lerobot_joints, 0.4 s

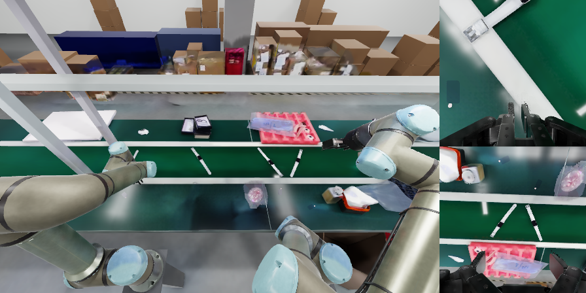R joints 45 -127 111 -96 -71 -42, 374 -436 420, 48 -1 -88, -1 100 -2, 88. L joints 92 -80 126 -136 -90 -229, 435 526 36, 0 0 -100, 79 -62 0, 13. Camera -83 50 940, 66 -1 -75, -1 -100 1
{"right_j1.pos": 45.0, "right_j2.pos": -127.3, "right_j3.pos": 110.9, "right_j4.pos": -96.2, "right_j5.pos": -70.8, "right_j6.pos": -41.5, "right_grip.pos": 100, "left_j1.pos": 92.3, "left_j2.pos": -80.4, "left_j3.pos": 126.4, "left_j4.pos": -136.0, "left_j5.pos": -89.9, "left_j6.pos": -229.0, "left_grip.pos": 15}

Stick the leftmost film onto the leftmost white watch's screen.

{"right_j1.pos": 45.0, "right_j2.pos": -127.3, "right_j3.pos": 110.9, "right_j4.pos": -96.2, "right_j5.pos": -70.8, "right_j6.pos": -41.5, "right_grip.pos": 100, "left_j1.pos": 102.3, "left_j2.pos": -85.6, "left_j3.pos": 135.7, "left_j4.pos": -140.0, "left_j5.pos": -89.8, "left_j6.pos": -222.9, "left_grip.pos": 15}
